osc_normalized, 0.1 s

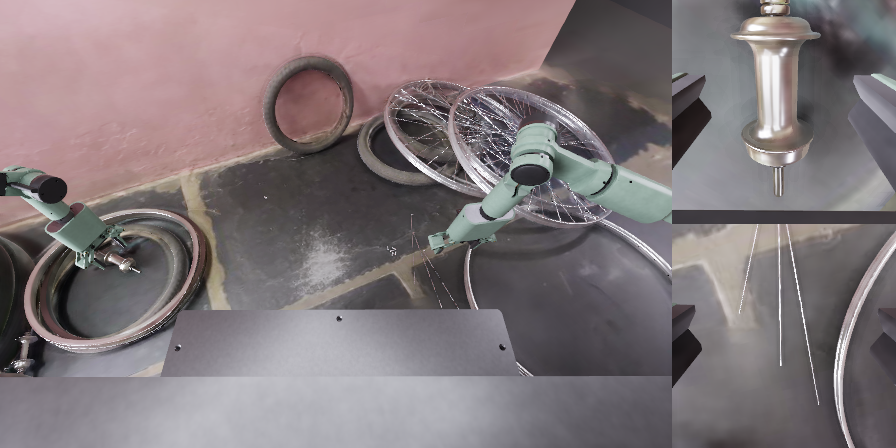R 501 -281 196, 16 3 -99, 15 -99 0, 75. L 562 663 58, 1 0 -100, 90 -43 1, 66. Base. Camera 108 1 878, 56 1 -83, 0 -100 -1

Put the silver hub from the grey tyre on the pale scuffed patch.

[0.000, 0.000, 0.000, 0.000, 0.000, 0.000, -1.00, 0.000, 0.000, -0.041, 0.000, 0.000, 0.000, -0.79, 0.000, 0.000, 0.000]
